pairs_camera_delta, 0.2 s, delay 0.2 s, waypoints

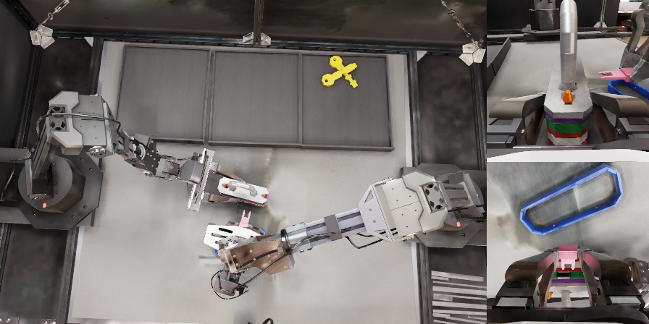R -1 155 991, 7 -9 99, -97 -24 4, 21. L -14 70 1031, 95 30 13, -26 94 -23, 38. Camera 1061, 0 -23 -97

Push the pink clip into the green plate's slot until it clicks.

R: position x=+5 y=-4 z=+7 rotation rx=+0.5 ry=+0.9 rz=+1.7 grip=-21 | L: position x=-2 y=+0 z=+2 rotation rx=+0.4 ry=-0.6 rz=+0.4 grip=-38
